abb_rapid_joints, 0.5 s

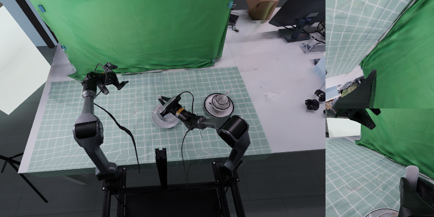R joints 40 101 -43 -4 -50 -8, 360 19 173, 75 64 -15, 66 -74 14, 15. L joints 5 103 -91 -43 49 -89, 494 240 239, 65 -46 -61, 75 53 39, 98. Camera -194 25 1022, 51 -1 -86, -6 -100 -2
T_ROB_R: MoveAbsJ [40.1,101.4,-43.0,-4.1,-50.4,-8.1], vmax, fine, tool0;
T_ROB_R: g_MoveTo 15.2;
T_ROB_L: MoveAbsJ [5.3,102.7,-90.9,-43.3,48.6,-88.6], vmax, fine, tool0;
T_ROB_L: g_MoveTo 97.7;

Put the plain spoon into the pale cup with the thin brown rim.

T_ROB_R: MoveAbsJ [40.1,109.7,-40.6,-4.7,-61.3,-7.7], vmax, fine, tool0;
T_ROB_R: g_MoveTo 10.7;
T_ROB_L: g_MoveTo 98.6;
